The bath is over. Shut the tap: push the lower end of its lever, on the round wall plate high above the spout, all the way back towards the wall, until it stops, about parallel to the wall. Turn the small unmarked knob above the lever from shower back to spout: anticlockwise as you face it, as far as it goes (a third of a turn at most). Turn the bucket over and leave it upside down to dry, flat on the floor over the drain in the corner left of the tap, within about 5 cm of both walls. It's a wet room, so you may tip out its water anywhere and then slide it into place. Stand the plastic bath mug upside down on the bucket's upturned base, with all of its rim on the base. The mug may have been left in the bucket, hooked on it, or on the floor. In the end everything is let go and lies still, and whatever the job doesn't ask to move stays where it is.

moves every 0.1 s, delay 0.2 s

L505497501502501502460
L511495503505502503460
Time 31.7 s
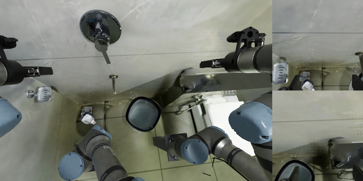C569 R593608325498588548600498507088 L411607310497587549600499509087

L516492504507502505460
L519491505509503506490
L521490506510503506460
L517492504508502505474
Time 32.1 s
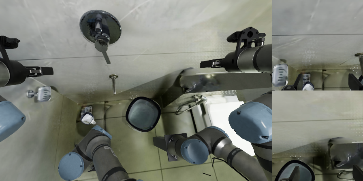C569 R593608325498588548600498507088 L414606311495585552600501508064

L518492505508502505488
L518492505508503505490
L520491505509503506500
L521490505509503506500
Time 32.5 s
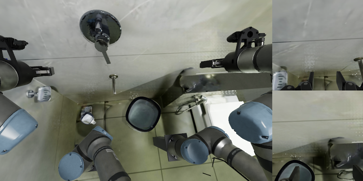C569 R593608325498588548600498507088 L418604312492581558600505506038

L522489505510503507500
L517491504508503505500
L517491504508503505500
L518491504508503505500
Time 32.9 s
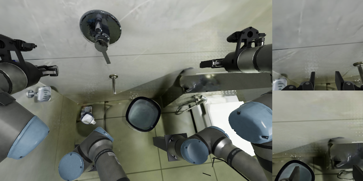C569 R593608325498588548600498507088 L423601313490576565599510504038

L520491505509503506500
L521490505509503506500
L522490505510503507500
L517492504508502505500
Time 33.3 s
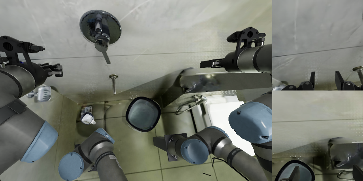C569 R593608325498588548600498507088 L427599314489571570599514502038

L518492504508502505500
L518491504508502506500
L520490505509503506500
L521489505509503507500
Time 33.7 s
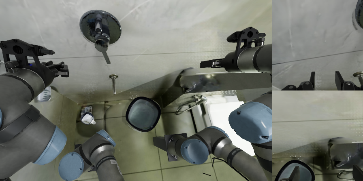C569 R593608325498588548600498507088 L432597315487565575598518501038

L522489505510503507500
L518491504508503505500
L518491504508503505500
L518491504508503505500
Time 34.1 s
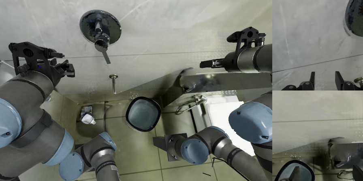C569 R593608325498588548600498507088 L437595316485558580597524501038

L520491504509503506500
L521490505509503506500
L522490505510503506500
L517492504508502505500
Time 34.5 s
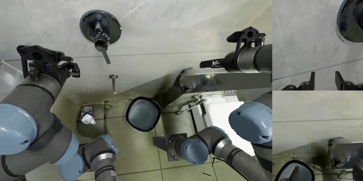C569 R593608325498588548600498507088 L441592317485552584596528500038

L517492504508502505500
L518492505508502505500
L519491505509503506500
L521491505509503506500
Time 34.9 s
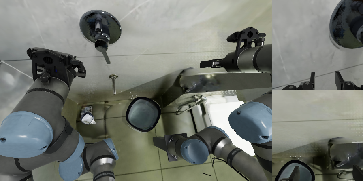C569 R593608325498588548600498507088 L445590318484545588595532500038

L522490505510503506500
L518493504508503505500
L518492504508503505500
L518492505508503505500
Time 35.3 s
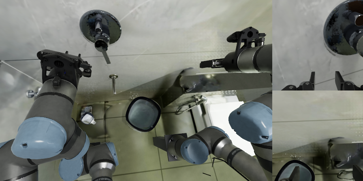C569 R593608325498588548600498507088 L450588319485537592593537501038

L519491505508503506500
L521491505509503506500
L522490505509503506500
L518493504508502505500
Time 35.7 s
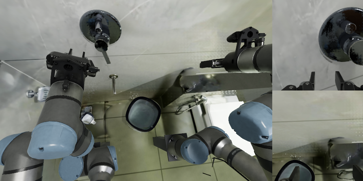C569 R593608325498588548600498507088 L455586320485530594591541501038

L518492504508502505500
L518492504508502505500
L518492504508503506500
L518492504508503506500
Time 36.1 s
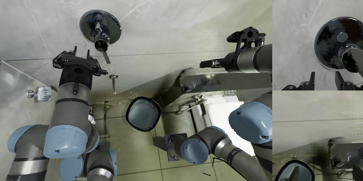C569 R593608325498588548600498507088 L459583321486523596589545502038

L518493504507503505500
L516493504507502505500
L514494503506502504500
L513495503505502504500
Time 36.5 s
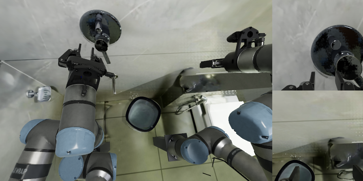C569 R593608325498588548600498507088 L463581322487516598587549503038

L512495502505502503500
L511496502505501503500
L510496502504501503500
L509496502504501503500
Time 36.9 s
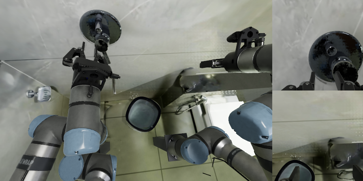C569 R593608325498588548600498507088 L466580323489511599586551504038

L508497502504501503500
L508497502503501502500
L507497502503501502500
L507498502503501502500
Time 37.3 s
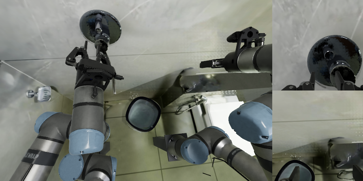C569 R593608325498588548600498507088 L469579323489507599585553506038

L506497501502501502500
L505497501
L505498501502501501500
L504497501
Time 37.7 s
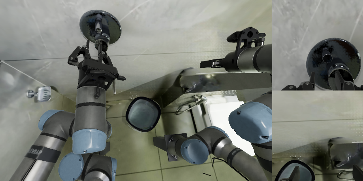C569 R593608325498588548600498507088 L470579323490505599584554506038

L504497501502501501500
L504498501
L504498501502501501500
L504498501
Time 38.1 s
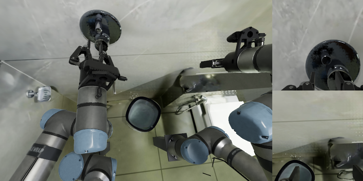C569 R593608325498588548600498507088 L471578324490504599584554506038

L504497501502500501500
L504498501502500502500
L504497501
L504498501
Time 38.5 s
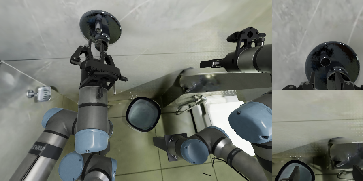C569 R593608325498588548600498507088 L472578324491502600583555507038

L503498500
L502498500
L502499500
hold
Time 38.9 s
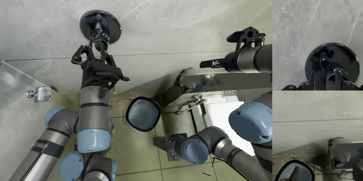C569 R593608325498588548600498507088 L473577324491501600583556507038

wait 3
L500499506501501500500
L500499512
L500498518
L500498521
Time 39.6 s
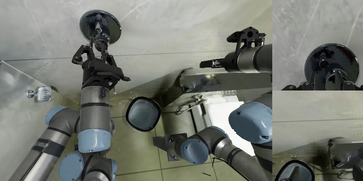C569 R593608325498588548600498507088 L473577325491501600583556507038

L500499522
L500499521
L499499520
L499499518
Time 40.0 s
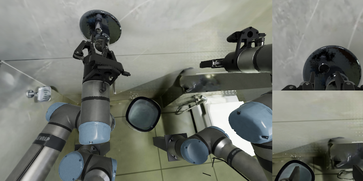C569 R593608325498588548600498507088 L473577330492500600583556507038

L499499517
L499500515
L499500514501500500500
L498500513
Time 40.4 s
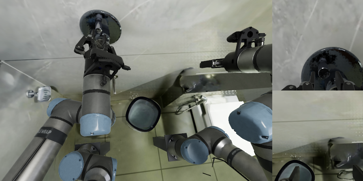C569 R593608325498588548600498507088 L473577334492500600583556507038

L498500511
L498500510
L498500509
L499500508
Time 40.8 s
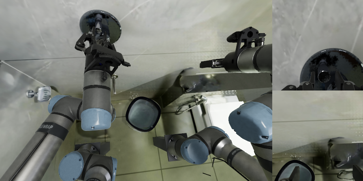C569 R593608325498588548600498507088 L473577337492500600583556507038

L499500507
L499500507
L499500506
L499499506
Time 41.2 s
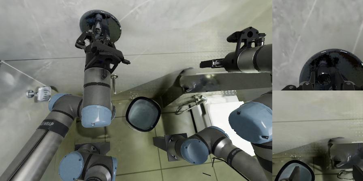C569 R593608325498588548600498507088 L473577339492499600583556507038

L498499505
L498499505
L498500505
L499500505
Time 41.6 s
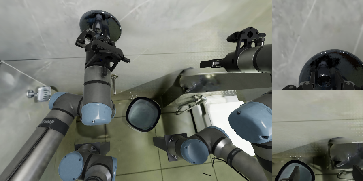C569 R593608325498588548600498507088 L473576340492499600583556507038

L499500504
L499500504
L499500504
L499500504
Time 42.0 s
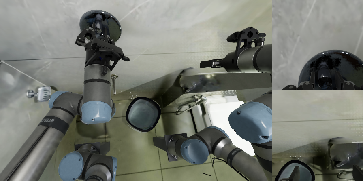C569 R593608325498588548600498507088 L473576341492499600583556507038

L499500505
L499500504
L499500503
L499500502
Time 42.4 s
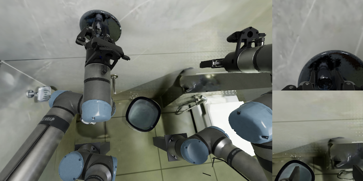C569 R593608325498588548600498507088 L473576342492499600583556507038

hold
hold
L499500500500500500462
L499500500500500500462
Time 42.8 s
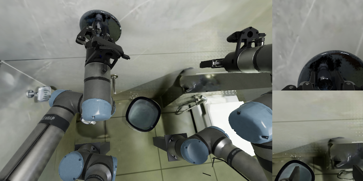C569 R593608325498588548600498507088 L473576342492499600583556507038

L499500500500500500462
hold
L500500499500500500471
L501500499500500500476
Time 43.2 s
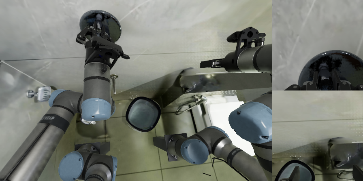C569 R593608325498588548600498507088 L473576343491499600583556507024

L501500499500500500476
L501500499500500500476
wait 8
L500500499502501477490
L500500499504501454490
L500500499506501432490
L501501499508501417490
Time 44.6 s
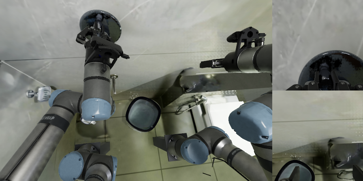C569 R593608325498588548600498507088 L472576343491499600587548508024

L501501500508501410490
L501501500509501406490
L502501500507501426490
L502501500505501446490
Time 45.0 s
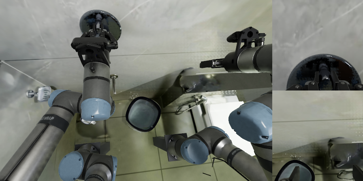C569 R593608325498588548600498507088 L472576343491500600598484508024

L503501500503501466490
L503501500502501482490
L504500500501501491490
L504500500500501496490
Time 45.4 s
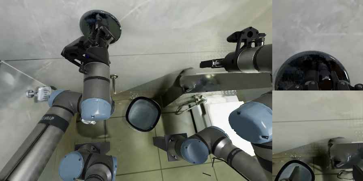C569 R593608325498588548600498507088 L472577343491500600583444507024

L504500500
L504500500
L504500500
L504500500
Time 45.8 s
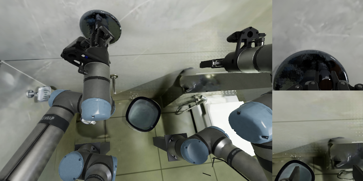C569 R593608325498588548600498507088 L472577343491500600581441507024

L504500500
L504500500
L504500500
L504500500500502500514
L504500500500502500511
L504500500500502500511
L504500500500502500511
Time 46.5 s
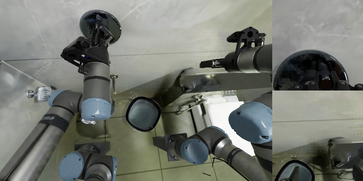C569 R593608325498588548600498507088 L472577343491500600581441507024

L504500500500501500510
hold
hold
hold
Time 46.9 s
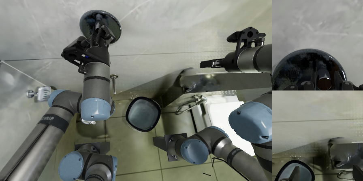C569 R593608325498588548600498507088 L472577343492500600581441506035

hold
hold
hold
hold
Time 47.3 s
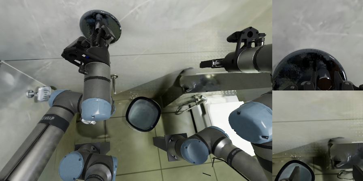C569 R593608325498588548600498507088 L473577343492500600581441506035

hold
L500500500498500523500
L500500500496500546500
L500500500494500568500
L499501500492499582500
L499501500492499590500
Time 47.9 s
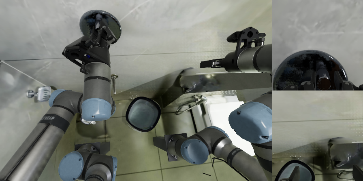C569 R593608325498588548600498507088 L473577342492500600592461507035

L499501500491499594500
L499501500493499574500
L499501500495499554500
L499501500497499534500
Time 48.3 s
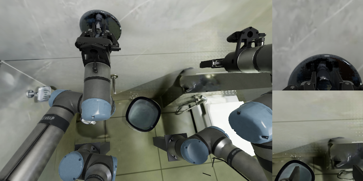C569 R593608325498588548600498507088 L473576343492499600595529508035

L499501500498500518500
L499501500499500509500
L499501500499500504464
L499501500499500502464
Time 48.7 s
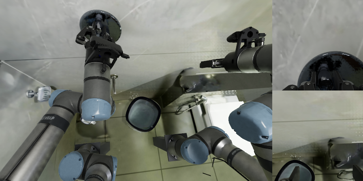C569 R593608325498588548600498507088 L473576343492499600583555507035

L499501500500500501464
hold
L499501500500500500474
L500501500500500500476
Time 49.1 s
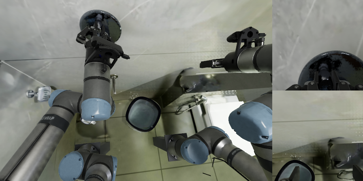C569 R593608325498588548600498507088 L473576343492499600583556507024

L500501500500500500476
L500501500500500500476
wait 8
L500501500501500481490
L500501500503500463490
L500501500504501445490
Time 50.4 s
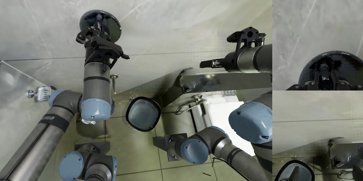C569 R593608325498588548600498507088 L473576343492499600583555507024

L500501500505501434490
L500502500506501428490
L501502500506501425490
L501502500505501443490
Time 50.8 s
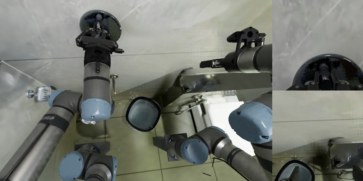C569 R593608325498588548600498507088 L472576342492499600599512509024

L502502500503501461490
L503502500502501478490
L500500500500500500490
hold
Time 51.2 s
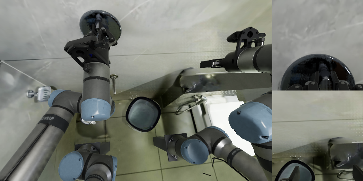C569 R593608325498588548600498507088 L472576342491499600596473508024

hold
hold
L500500500500500501514
L500500500500500500512
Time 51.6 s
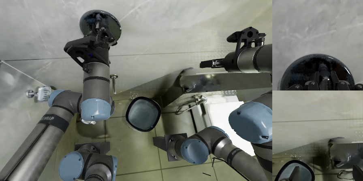C569 R593608325498588548600498507088 L472576342491499600596472508024

L500500500500500500512
L500500500500500500512
L500500500500500500511
hold
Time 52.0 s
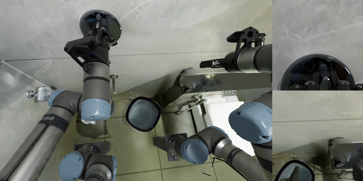C569 R593608325498588548600498507088 L472576342491499600596473508037

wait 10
L501500494
L502500488
L502501482
L502501478
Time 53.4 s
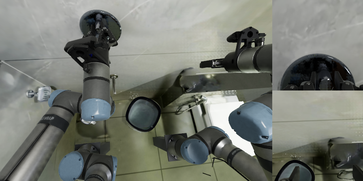C569 R593608325498588548600498507088 L472576342491499600596473508035

L502501476
L503501476
L503501475
L503501476
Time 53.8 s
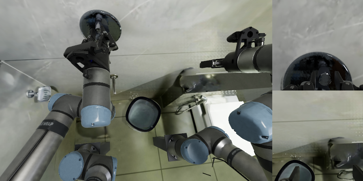C569 R593608325498588548600498507088 L472576337491499600596473508035

L503504477
L503507477500500502500
L503509478
L503511478499500503500
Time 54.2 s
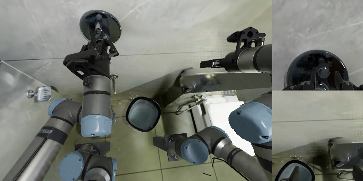C569 R593608325498588548600498507088 L473577331491499600596473508035

L504511478499500503500
L504512478499500503500
L504512478499500504500
L503510481500500503500
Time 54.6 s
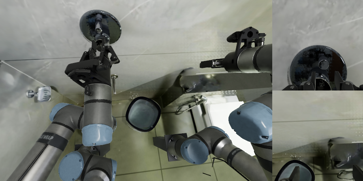C569 R593608325498588548600498507088 L474580326491500600596475508035

L503513485500500504500
L503516489500500505500
L503519492499500506500
L503522494499500506500
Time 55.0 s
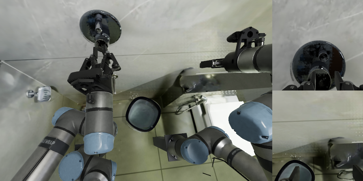C569 R593608325498588548600498507088 L475583322491500600597478508035

L503524495499500506500
L503524495499500506500
L503524495499500507500
L503524495499500507500
